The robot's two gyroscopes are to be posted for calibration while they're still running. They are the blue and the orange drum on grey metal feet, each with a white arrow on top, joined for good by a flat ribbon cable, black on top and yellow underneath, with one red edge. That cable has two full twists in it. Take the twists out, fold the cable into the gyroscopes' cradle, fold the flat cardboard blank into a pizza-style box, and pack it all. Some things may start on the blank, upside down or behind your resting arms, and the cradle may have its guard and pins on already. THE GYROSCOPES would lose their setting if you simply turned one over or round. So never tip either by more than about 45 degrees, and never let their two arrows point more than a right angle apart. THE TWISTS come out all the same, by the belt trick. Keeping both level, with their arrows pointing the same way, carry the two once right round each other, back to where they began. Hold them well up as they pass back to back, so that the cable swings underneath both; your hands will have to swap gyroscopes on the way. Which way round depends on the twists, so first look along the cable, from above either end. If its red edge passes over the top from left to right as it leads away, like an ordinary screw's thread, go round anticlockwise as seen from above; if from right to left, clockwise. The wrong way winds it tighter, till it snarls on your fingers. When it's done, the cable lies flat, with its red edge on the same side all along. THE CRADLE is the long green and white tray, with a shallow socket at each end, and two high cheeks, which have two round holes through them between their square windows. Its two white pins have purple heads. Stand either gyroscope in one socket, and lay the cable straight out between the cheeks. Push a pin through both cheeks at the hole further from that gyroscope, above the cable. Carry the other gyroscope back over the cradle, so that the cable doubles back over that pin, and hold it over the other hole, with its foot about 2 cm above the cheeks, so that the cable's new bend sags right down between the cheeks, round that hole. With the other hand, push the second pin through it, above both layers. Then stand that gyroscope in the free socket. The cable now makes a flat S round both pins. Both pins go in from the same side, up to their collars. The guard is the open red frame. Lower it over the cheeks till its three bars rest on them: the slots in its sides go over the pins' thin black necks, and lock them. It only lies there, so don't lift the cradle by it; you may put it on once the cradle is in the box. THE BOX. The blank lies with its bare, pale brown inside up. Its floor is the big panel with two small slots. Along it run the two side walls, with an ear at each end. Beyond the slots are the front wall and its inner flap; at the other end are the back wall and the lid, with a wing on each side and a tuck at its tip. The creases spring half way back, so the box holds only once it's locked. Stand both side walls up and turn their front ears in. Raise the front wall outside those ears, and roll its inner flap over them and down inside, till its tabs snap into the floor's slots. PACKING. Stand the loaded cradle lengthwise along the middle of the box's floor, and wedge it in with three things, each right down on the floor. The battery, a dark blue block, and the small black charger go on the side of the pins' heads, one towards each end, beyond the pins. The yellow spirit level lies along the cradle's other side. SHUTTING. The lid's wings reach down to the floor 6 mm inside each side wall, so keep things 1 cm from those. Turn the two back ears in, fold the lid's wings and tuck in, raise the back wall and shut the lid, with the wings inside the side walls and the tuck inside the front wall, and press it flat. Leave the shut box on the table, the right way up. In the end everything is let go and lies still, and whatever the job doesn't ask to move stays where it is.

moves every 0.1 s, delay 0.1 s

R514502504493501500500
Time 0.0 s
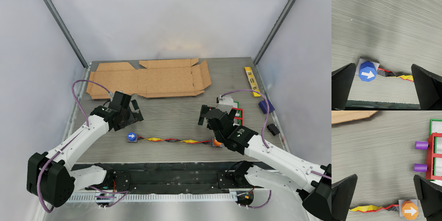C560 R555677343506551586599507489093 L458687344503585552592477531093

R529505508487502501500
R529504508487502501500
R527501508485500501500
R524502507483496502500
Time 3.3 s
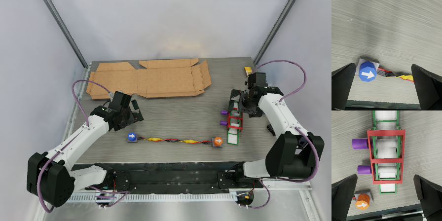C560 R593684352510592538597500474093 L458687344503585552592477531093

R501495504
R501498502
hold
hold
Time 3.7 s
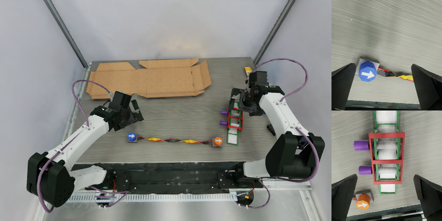C560 R593683353509591540597501475093 L458687344503585552592477531093

hold
R501510500
R501519500500499500500
R501528499
R501535499
R501534501
R501529504502499499500
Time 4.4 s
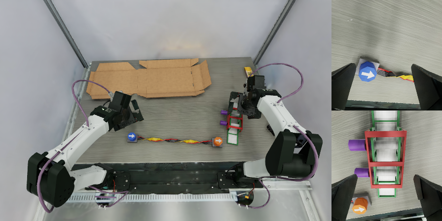C560 R593691351509592537597501476093 L458687344503585552592477531093

R501523505503499499500
R501516505503499499500
R501514504
R501513502
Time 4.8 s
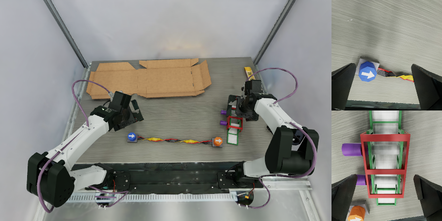C560 R594695353509592539597500477093 L458687344503585552592477531093

R500515500
R500516499
R500516499
R500516499
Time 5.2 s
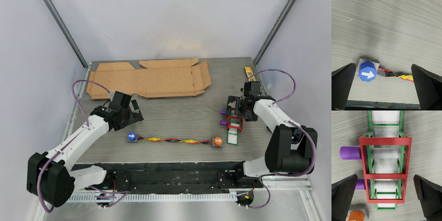C560 R594698353509592539597500477093 L458687344503585552592477531093

R500512499
R500509499
R500507499
R500507498
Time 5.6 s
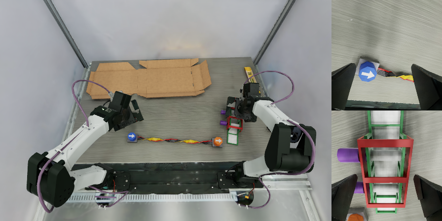C560 R594700353509591540597501477093 L458687344503585552592477531093

R500507498
R500507497
R500507497
R500507497
R500507497
R500507497
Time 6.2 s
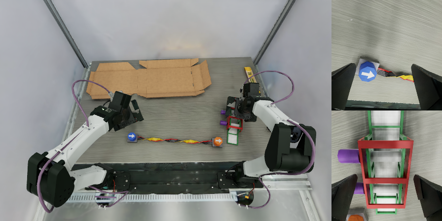C560 R594700353509591540597501477093 L458687344503585552592477531093

R500506497
R500503499
hold
hold
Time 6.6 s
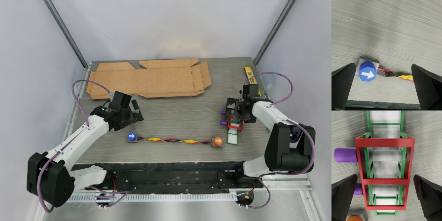C560 R594701353509591540597501477093 L458687344503585552592477531093

hold
R500500499500499500460
R500500499500499500460
R500500499500499500460
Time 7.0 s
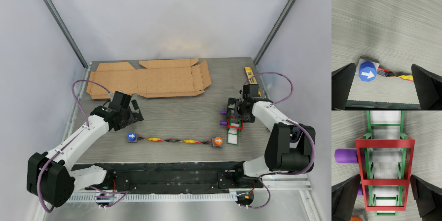C560 R593701353508591540597501478071 L458687344503585552592477531093

R501500499500500500460
R501500499500500500460
R501500499500500500460
hold
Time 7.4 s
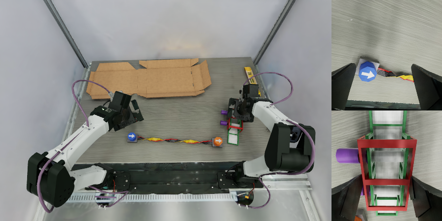C560 R594701353508591540598501478071 L458687344503585552592477531093

hold
R501493499
R500487499
R500477499
R500468499
R500455500
R500447500
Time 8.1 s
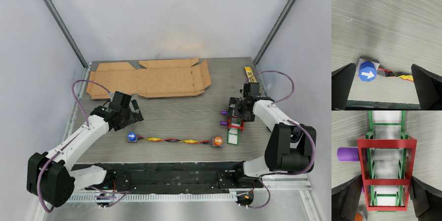C560 R594697353508592539597500478071 L458687344503585552592477531093

R499457499
R499472497
R499486493
R499490494
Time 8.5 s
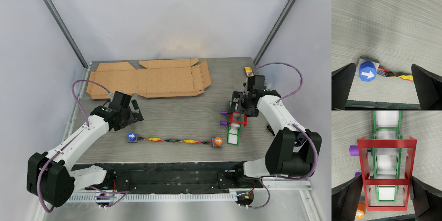C560 R594689353509591539597500478071 L458687344503585552592477531093

R499489498
R499489500
R499489501
R499488501
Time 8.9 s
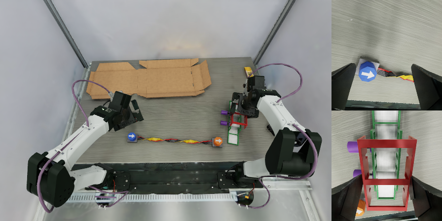C560 R594689352509592538597500478071 L458687344503585552592477531093

R499488501
R499488501
R499488501
R499488501
R499488502
R499489503
R499494503
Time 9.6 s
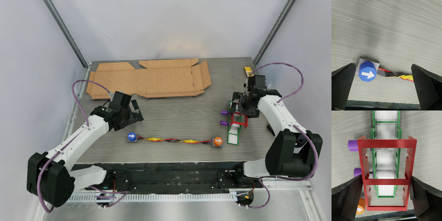C560 R594687352509591540597500478071 L458687344503585552592477531093

hold
hold
R499502500
R499502500
R499502500
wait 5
R503499514
R506496529
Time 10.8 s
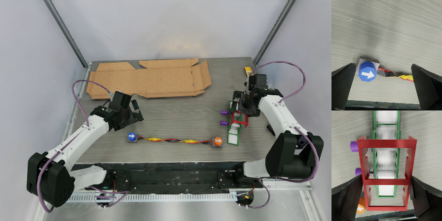C560 R594686353509591540597500478071 L458687344503585552592477531093

R508493542
R510496546
R511499542
R512500539
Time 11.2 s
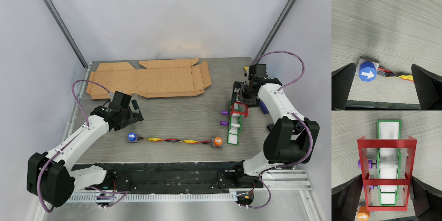C560 R596683368509590542597501477071 L458687344503585552592477531093

R512503539
R512507539497500500490
R512509539497500500490
R512513538496500500490
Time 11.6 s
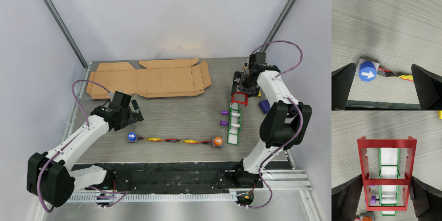C560 R599682382509590542597501477071 L458687344503585552592477531093

R512515538496500500490
R512516538496500500490
R513518538496500500490
R513519537496499500490
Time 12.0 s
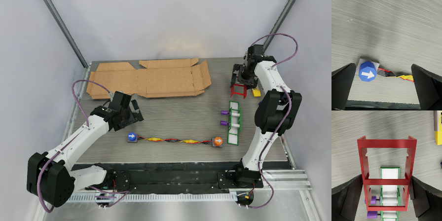C560 R601685397509590542597501477071 L458687344503585552592477531093

R512519534496499500490
R510526527496499500490
R509531519496500501490
R507528508496500501490
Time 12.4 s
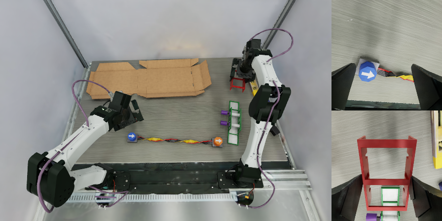C560 R604691409509591541597501477071 L458687344503585552592477531093

R506528502496500500490
R505526500
R504525501
R504527500
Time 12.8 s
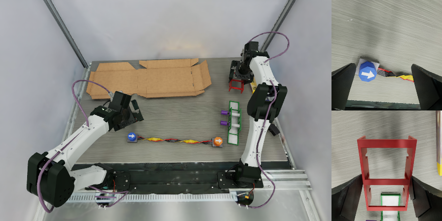C560 R604695409508591540597501477071 L458687344503585552592477531093

R504526500
R504524501
R504523501
R504523501
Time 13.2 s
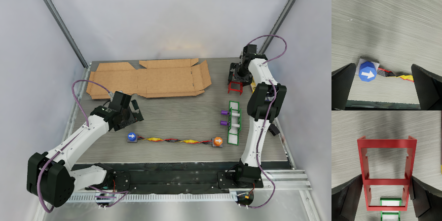C560 R604698409508591540597501477071 L458687344503585552592477531093

R504523500
R504523500
R503522499
R503519499
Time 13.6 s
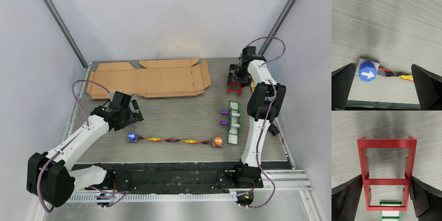C560 R604701409508591540597501477071 L458687344503585552592477531093

R503517499
R503516498
R503516498
R503516498
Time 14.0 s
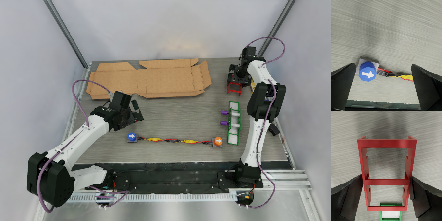C560 R604701410508591541597501477071 L458687344503585552592477531093

R503516497
R503516497
R503516497
R503516497
R503516497
R503514497
R503510499
R503505500
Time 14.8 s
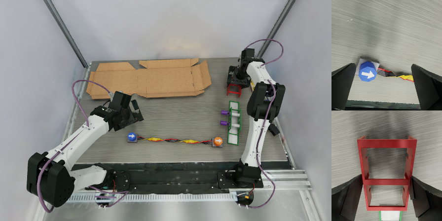C560 R605705409508592539597501477071 L458687344503585552592477531093

R502501501
R502501500
hold
hold
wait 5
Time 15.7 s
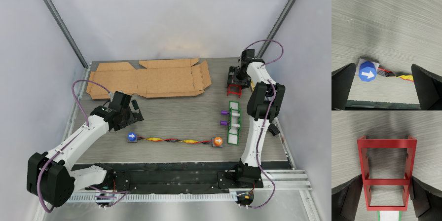C560 R605705409508592539597501477071 L458687344503585552592477531093

hold
hold
R500501500500500501518 L491498495499507503489
R500501500500500501518 L481496489499514507489
R500501500500500500518 L474494484498521510481
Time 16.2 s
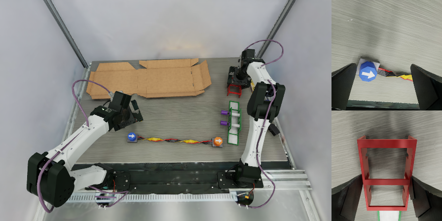C560 R605705409508592539597501477086 L456687343504586551594479528083

L470491481498525511488
R499485500 L473493480498525511481
R499470499 L477496480497525510489
R499457499 L481498481497523510492
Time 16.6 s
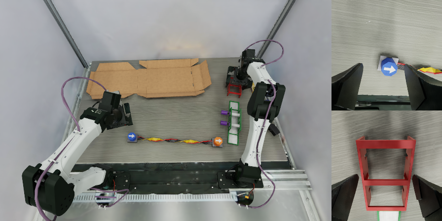C560 R605704409508592539597501477088 L447684339504586551599489511062

R498447496 L481498482496523509488
R497446489 L480498482496523509489
R495455482497500501500 L481497483497521508492
R492465468499500500500 L489497488498517505500
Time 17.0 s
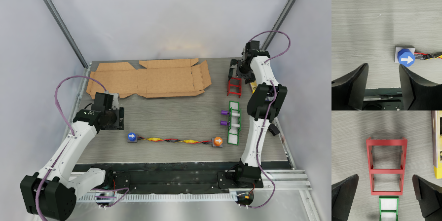C560 R606691410509591541597501477088 L440683335505588547600498494051

R490473458503500499500 L497497492499512503500
R489475451506500499500 L501498496500508501500
R489465462515500497500 L502498498500505500500
R491462475521500496500 L502498499501504499500
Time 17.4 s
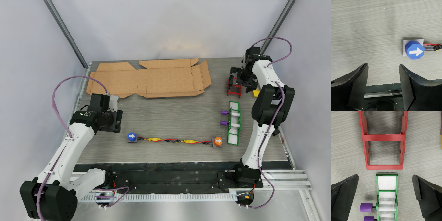C560 R603691392508594534597500477088 L439683333506589545599501486051

R490469475521501496500 L502498499501503499500
R491475474520501496495 L502498499501503499500
R491478473519502496495 L502498499
R491479472518502496500 L502498499
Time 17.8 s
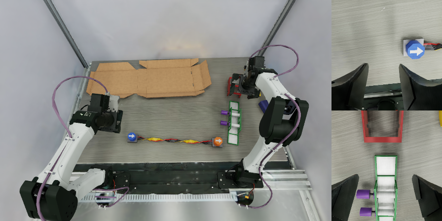C560 R600689378510589545597501477084 L439683333506589545599501485051

R490478472518502496500 L502498499
R489478472518502496500 L502498499
R490480473517503496500 L502498499
R493482484514503497500
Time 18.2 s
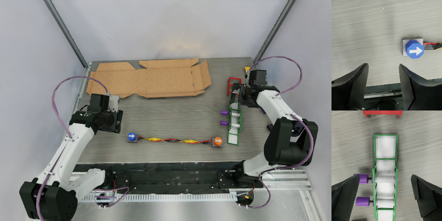C560 R597688365512583555598501478084 L439682333507588546599501484051

R495483488513503497500
R496486490511503497500
R495489486510503498500
R495488488509503498500
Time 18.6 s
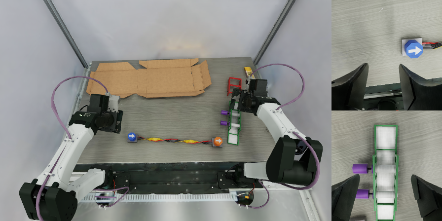C560 R596687359513579560598500478084 L440682333508588546599500483051

R496486492509503499500
R497488495508503499500
R497490495507503499500
R497490495507503499500
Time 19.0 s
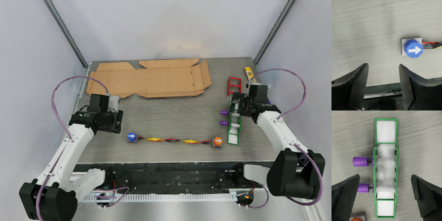C560 R595686356514576563598500478084 L440682333508589546599500483051

R497490495507503499500
R498490495507503499500
R498490498506503499500
R499490501505503499500
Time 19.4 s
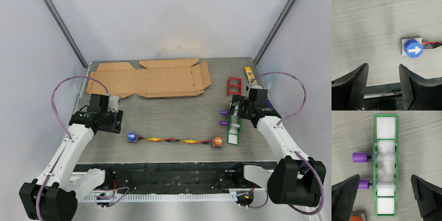C560 R594686353515575565597500478084 L440682333508589546599500483051

R499490503504503499500
R499491503504503500500
R499491503504503500500
R499491503504502500500
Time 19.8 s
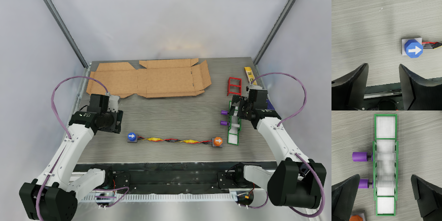C560 R594686353515574565597500477084 L440682333508589546599500483051

R499491503504502500500
R499491503504502500500
R499491503504502500500
R499491503504502500500
R499491503504502500500
R499491503504502500500
R499492503504502499500
R500494503503502499500
R501497502
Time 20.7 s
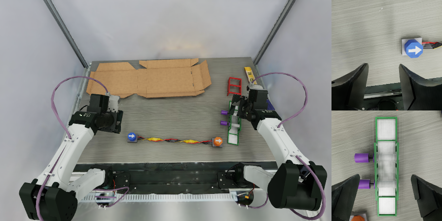C560 R594684354516572567597501476084 L440682333508589546599500483051

R501498501
hold
hold
hold
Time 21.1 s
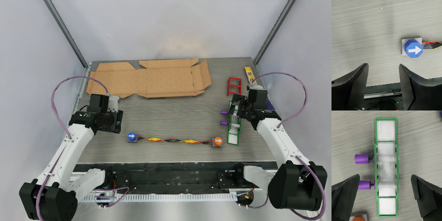C560 R594684354517572567597500475084 L440682333508589546599500483051

hold
R501508501500500500495
R501518501500499500495
R501528500500499500495
R501532501
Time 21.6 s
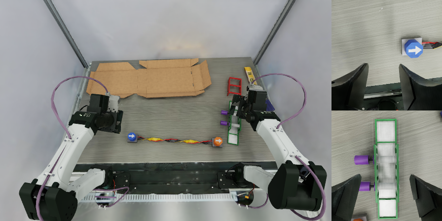C560 R594687353517571568597500475079 L440682333508589546599500483051

R501530503
R502525506500498500500
R502520506
R501513505
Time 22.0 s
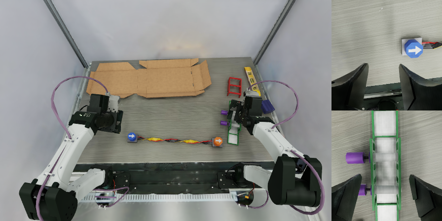C560 R594696353517572567597500475078 L440682333508589546599500483051

R500512504
R500512503
R500514501
R500515500498497500500
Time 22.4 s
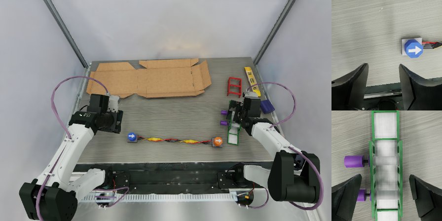C560 R594698354517571568597501475078 L440682333508589546599500483051

R500515500498497500500
R500515500499497500500
R500512500498497500500
R500509500498497500500
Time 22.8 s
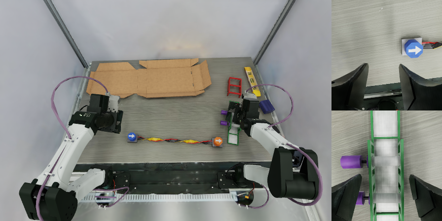C560 R594701354517571568597501475078 L440682333508589546599500483051

R500506501499497500500
R500505500499497500500
R499506499498497500500
R499506498497497500500
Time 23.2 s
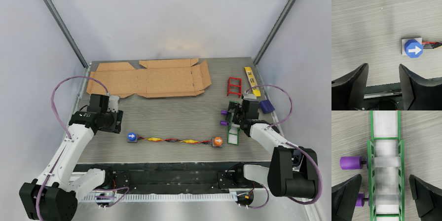C560 R594701355517570569597501475078 L440682333508589546599500483051

R500506498497497500500
R499506498497497500500
R499507498497497500500
R500506498497497500500
R500506498497497500500
R499506498497497500500
R499506498497497500500
R499506498497497500500
R500506498497497500500
R500507498497497500500
R499506498497497500500
R500505498498498501500
R500504498
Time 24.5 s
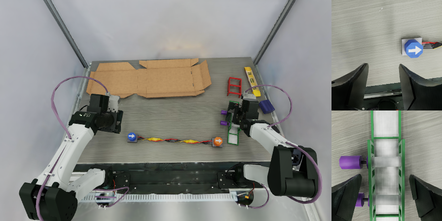C560 R594701355516571569597501476078 L440682333508589546599500483051

R500504499
R500504498
R501504498
R501504498
R501504498
R501504498
R501504498498498500460
